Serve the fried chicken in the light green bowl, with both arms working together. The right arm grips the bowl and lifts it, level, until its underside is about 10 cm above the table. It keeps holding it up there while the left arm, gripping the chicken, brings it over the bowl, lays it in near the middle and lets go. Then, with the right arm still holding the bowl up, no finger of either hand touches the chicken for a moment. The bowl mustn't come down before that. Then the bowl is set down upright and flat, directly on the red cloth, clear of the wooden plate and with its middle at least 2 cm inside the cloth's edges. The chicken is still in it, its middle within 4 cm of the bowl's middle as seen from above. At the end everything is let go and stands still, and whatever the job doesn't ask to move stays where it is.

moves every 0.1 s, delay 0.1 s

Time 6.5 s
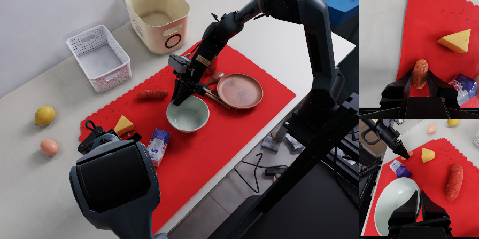C559 R496685377445560442453535581007 L461695333495598521563486577036

R501503501
R501502501 L501501498
R501502501
R501502501 L501501498
R501502501
R501497501 L500494496
R501493501 L500487495
R501482501 L502471494500502500490
R501471501 L503457494501504500490
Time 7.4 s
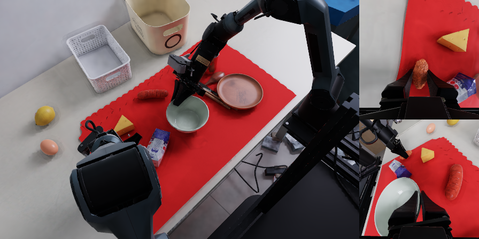C559 R496685377446562443454534582007 L461692332496598522564486576036

R500455501499500502493 L508441501504510503490
R499442500497501503493 L513431507505516506490
R499439499495501503493 L524429518506525510490
R501442497494500503493 L534431526505533511490
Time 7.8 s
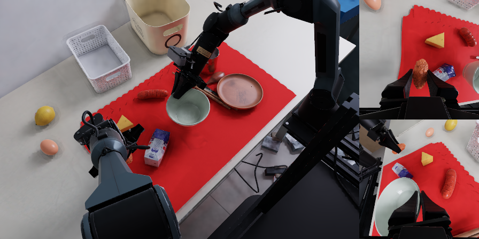C559 R496674378445564446455532583007 L465673334495596527575486565036

R502454497494500502493 L544442534504537511490
R503464497494500502493 L551451538503539511490
R503474497495500502493 L557462542502539510490
R503480497496499502493 L561471544501538509490
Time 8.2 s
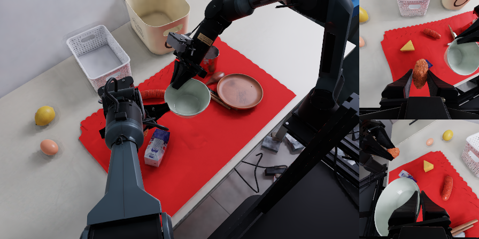C559 R495665378444562445457535583007 L481657346497594535596493527036

R502484497497499503493 L557481540500532508490
R502485497497498503493 L552486535501527507490
R502485497497498503493 L540490526500520505490
R502486497496498502493 L531492521500516504490
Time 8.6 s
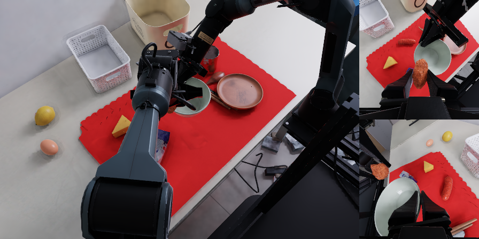C559 R496664378444562445457535583007 L499653358503593535600499495036

R501488497497499502493 L519493513500510503490
R500491498 L512494508500507502490
R499495499 L505495503500504502490
R499497500 L502496501
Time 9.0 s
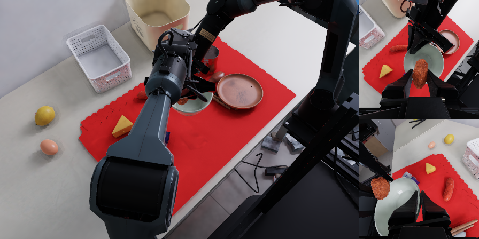C559 R496661377443560443455536582007 L504652362504594535599501486036

L501496500
L500496500
L500495500
L500495500
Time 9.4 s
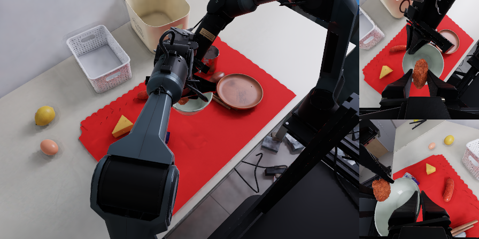C559 R496661377443559443455536582007 L504652362504594535599501486036

L500496500
L500498500
hold
hold
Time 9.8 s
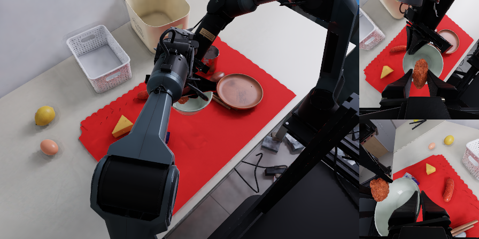C559 R496661377443559443455536582007 L504651362504594535599502485036

hold
L502506504500503500490
L504512508500507500490
L507525512500508500490
L510534516501507499490
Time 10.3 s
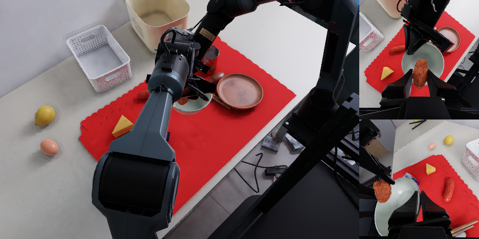C559 R496661377443559443455536582007 L505655363504594533597504478036

L509535514502503498490
L507532511
L505522507
L505515506
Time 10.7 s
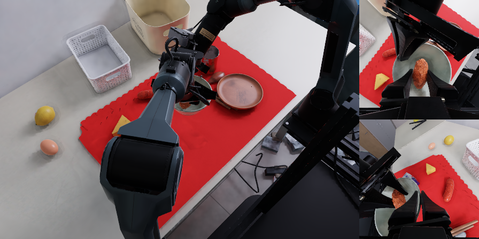C559 R496661377443559443455536582007 L506665366505594534597504475036

L504508504
L503504502
L502503501
L502502501
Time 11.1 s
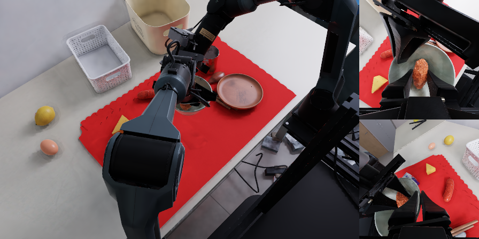C559 R496661377443559443455536582007 L507667367505594534597504475035

L502502501
L502502501
L502502500
hold
hold
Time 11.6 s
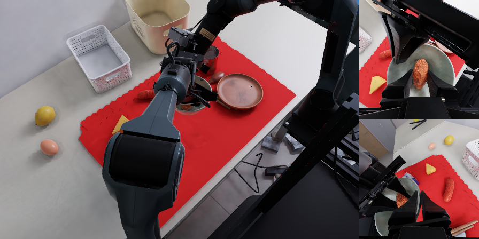C559 R496661377443559443455536582007 L507667367506594535597502475035

hold
hold
L500500500500500500514
L500500500500500500512
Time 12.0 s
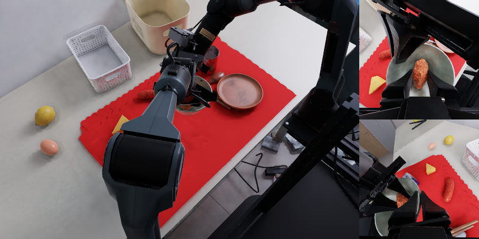C559 R496661377443559443455536582007 L507667367507594535597502475038

L500500500500500500508
hold
hold
hold
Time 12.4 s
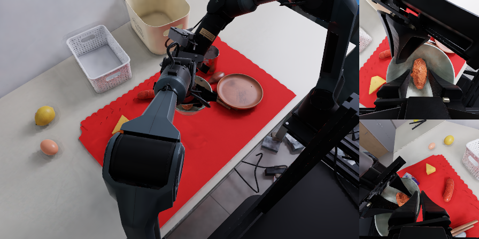C559 R496661377443559443455536582007 L507667367507594535597502475046

L498494499
L497488498
L493475493
L488462488499500500500
L482452474
L475448462
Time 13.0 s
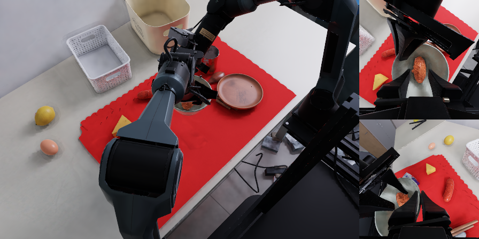C559 R496661377443559443455536582007 L506659364507594534597502475046

L473454454499501501540
L474463450499501501540
L479477457498500501539
L484485465498500500520
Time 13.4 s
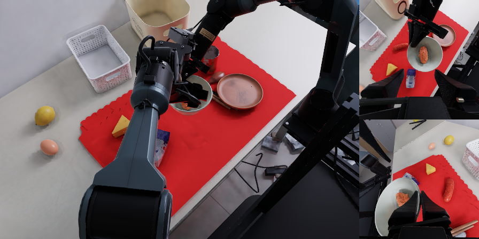C559 R496661377443559443455536582007 L498645351507593536597502475092

L490492478499500500507
L495496487
L498498493
L498499495
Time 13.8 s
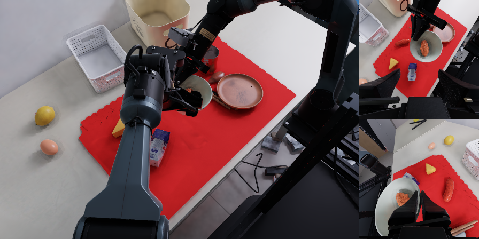C559 R496661377443559443455536582007 L496643347507593536597502475098

L498498495
L498498495
L498499496
L499500498
hold
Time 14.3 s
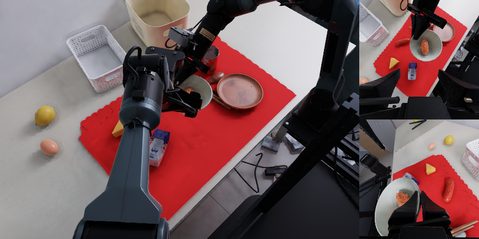C559 R496661377443559443455536582007 L495643346507593535597502475098

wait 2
R502507497
R504513493
R508528489
R511540486
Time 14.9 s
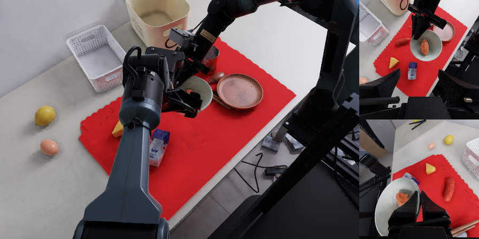C559 R497663377442559444456536582007 L495643346507593535597502475098

R510548487
R509551489
R506545492
R505538494
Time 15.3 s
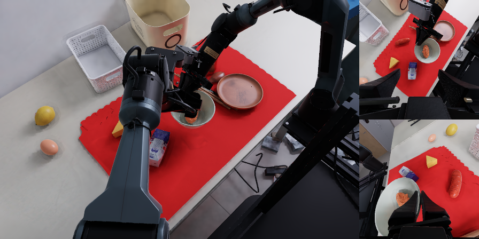C559 R500677374442559444456536583007 L495643346507593535597502475098

R504529495
R504523495
R504517495
R504513494
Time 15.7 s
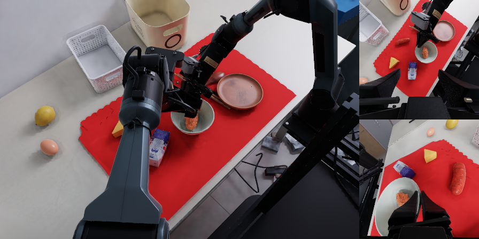C559 R499684374441559445457535583007 L495643346507593535597502475098

R504510494
R504508494
R505507494
R505507494
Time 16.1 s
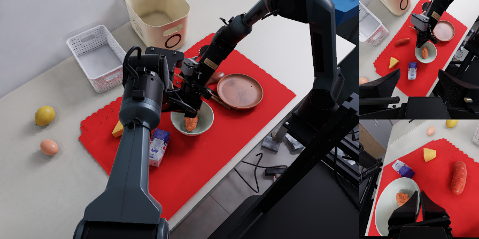C559 R499685374441559444456535583007 L495643346507593535597502475098

R505507494
R504505495
R503504496
R503504497
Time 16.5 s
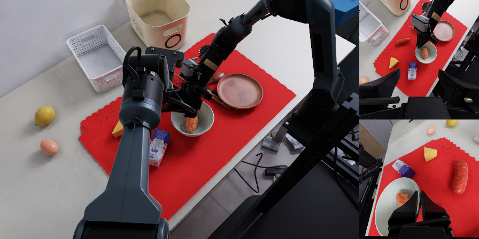C559 R500685373441558444456536583007 L495643346507593535597502475098

R503504497
R503504498
R503503498
R503503498
R502503499
R502503499
R502503500
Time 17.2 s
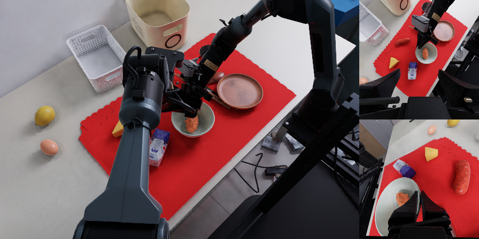C559 R500685373442558443456536582007 L495643346507593535597502475098

R502503500
R501502500501499499514
R501502500501499499513
R501502500500500499510
R498497503
R496495505
